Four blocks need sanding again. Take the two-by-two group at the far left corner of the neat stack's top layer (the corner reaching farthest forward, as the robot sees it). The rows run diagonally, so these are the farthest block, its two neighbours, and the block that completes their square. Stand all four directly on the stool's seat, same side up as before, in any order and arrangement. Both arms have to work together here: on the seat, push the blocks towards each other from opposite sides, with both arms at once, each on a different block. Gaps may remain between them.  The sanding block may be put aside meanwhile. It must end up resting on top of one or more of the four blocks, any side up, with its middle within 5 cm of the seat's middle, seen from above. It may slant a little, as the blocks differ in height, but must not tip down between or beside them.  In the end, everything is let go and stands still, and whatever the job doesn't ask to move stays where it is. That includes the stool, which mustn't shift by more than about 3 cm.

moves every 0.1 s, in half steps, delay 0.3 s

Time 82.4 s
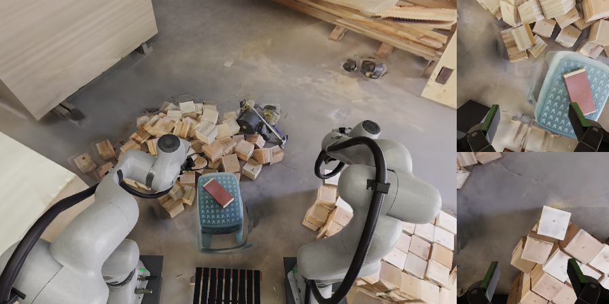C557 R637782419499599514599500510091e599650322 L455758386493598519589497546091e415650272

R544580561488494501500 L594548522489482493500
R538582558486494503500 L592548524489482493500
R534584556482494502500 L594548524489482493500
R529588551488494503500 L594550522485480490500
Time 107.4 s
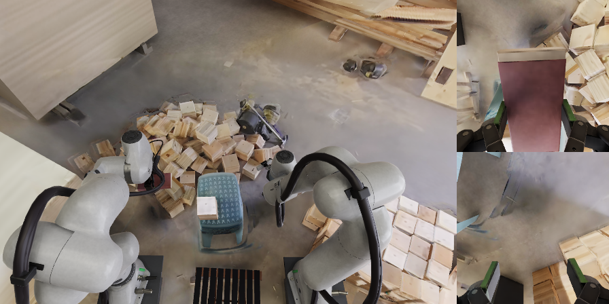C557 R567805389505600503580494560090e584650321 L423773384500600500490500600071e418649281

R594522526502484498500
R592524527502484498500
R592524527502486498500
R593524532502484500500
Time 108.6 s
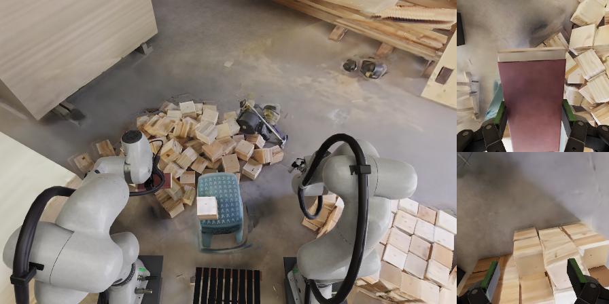C557 R610812398507600505560492579090e595655332 L423773384500600500490500600071e418648281

R551526531502494502500
R541530528502492502500
R537532528504492502500
R528528525504496502500
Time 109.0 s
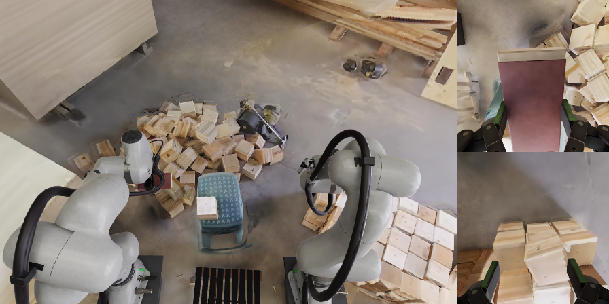C557 R621815401507600505555492583090e601657336 L423773384500600500490500600071e418648281

R522530522
R512530519
R506530519
R504530517
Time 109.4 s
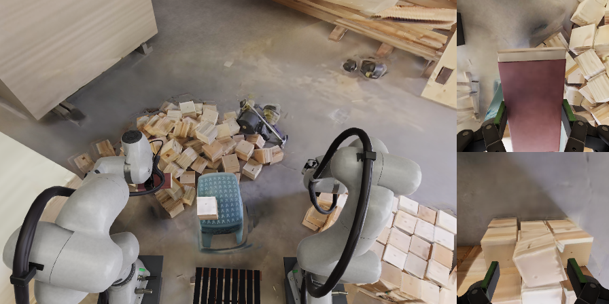C557 R626819402507600506551491585090e604660340 L423773384500600500490500600071e418648281

R506528517
R508526517
R508524517
R508524517
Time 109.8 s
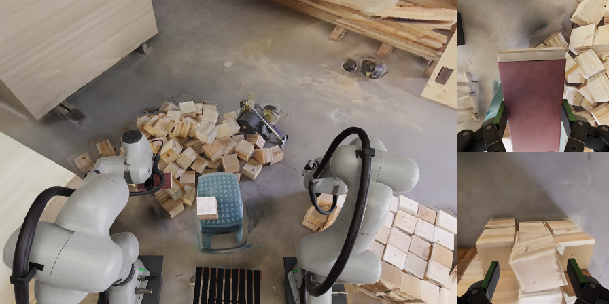C557 R627822402507600506551491586090e605663343 L423773384500600500490500600071e418648281

R505518515
R503512514
R503508514
R501504514
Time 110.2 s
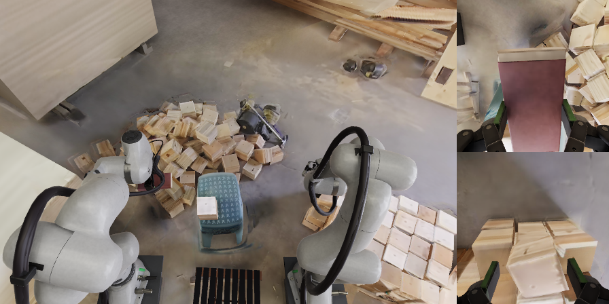C557 R628825403507600506551491585090e606664345 L423773384500600500490500600071e418648281

R501502514
R501502512
R501504510
R501504506
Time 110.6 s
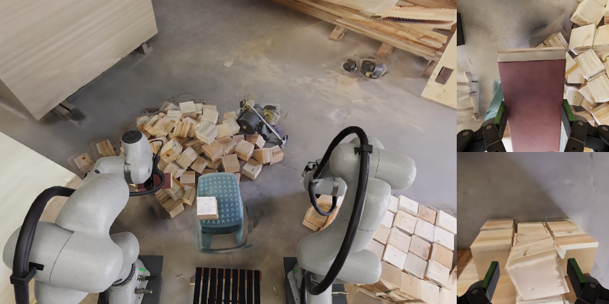C557 R628825403507600506551491586090e606665346 L423773384500600500490500600071e418648281

R502504504
hold
hold
hold
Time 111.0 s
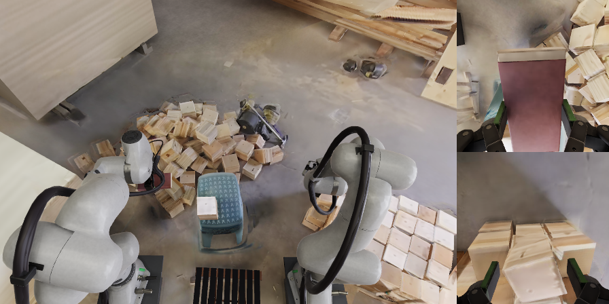C557 R628826404506600507552491585090e607666346 L423773384500600500490500600071e418648281

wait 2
R500516500498498500500
R500532502
R502550502496500500500
R502562504494500501500
R502566504
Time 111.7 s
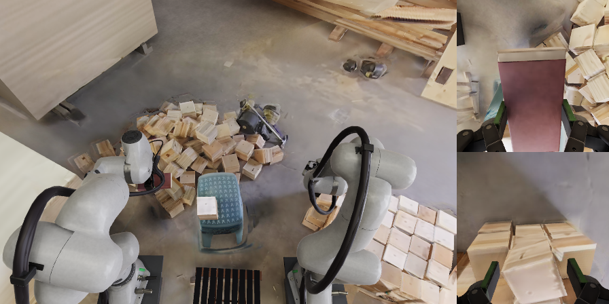C557 R628827405506600507552491585090e607667348 L423773384500600500490500600071e418648281

R502564502
R499546494498498500500
R498528484
R498512480498494500500
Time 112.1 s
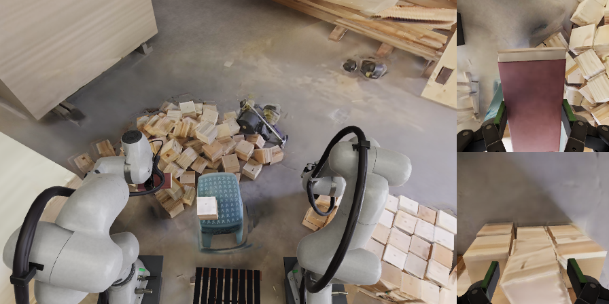C557 R628835404505600504552494585090e608672353 L423773384500600500490500600071e418648281

R500500478498492500500
R504494480498486498500
R508494479498482498500
R510494477498478498500
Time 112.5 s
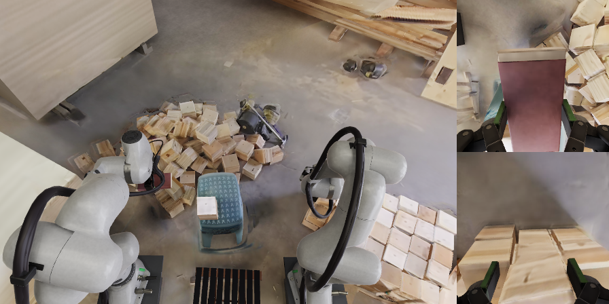C557 R628839403505600504550494586090e609676356 L423773384500600500490500600071e418648281

R513492475498476498500
R515492475498474498500
R515492475498474498500
R512492477498474498500
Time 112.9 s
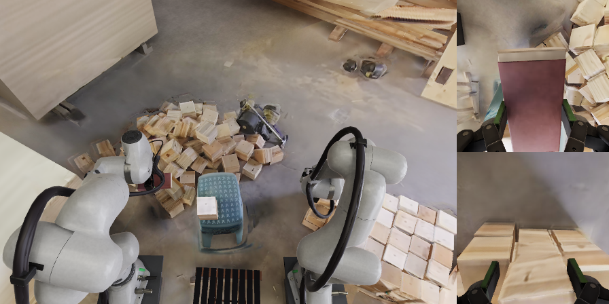C557 R628840402505600504543495590090e610676356 L423773384500600500490500600071e418648281

R512492477498474498500
R516490478498478498500
R522490478498482498500
R526488481498486498500
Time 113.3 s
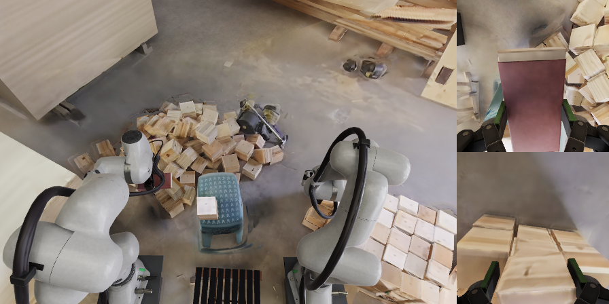C557 R630840401505600504532495595090e612676355 L423773384500600500490500600071e418648281

R528488483498490498500
R527488487500494498500
R519488488
R519488492
